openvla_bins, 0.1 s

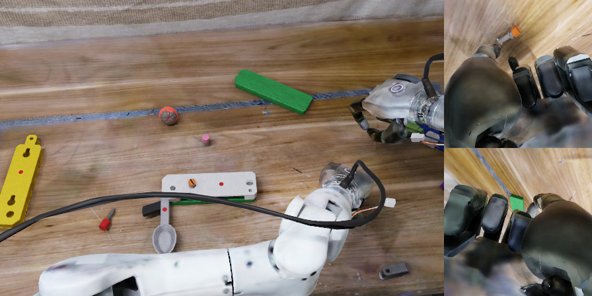R 271 -33 926, -10 40 91, 42 85 -33, 0, tips -3 -155 237, -5 -159 236, 5 -144 145, 30 -140 147, 46 -147 132. L 262 122 939, 16 57 80, 14 -82 56, 19, tips -44 149 232, -43 178 230, -22 150 141, 1 149 140, 15 160 128. Camera 881, 0 -57 -82

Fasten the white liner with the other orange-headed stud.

128 128 128 128 128 128 0 128 128 128 128 128 128 128 128 128 128 128 128 128 128 128 130 132 133 128 132 132 56 128 128 128 128 128 128 128 128 128 128 128 128 128 128 128
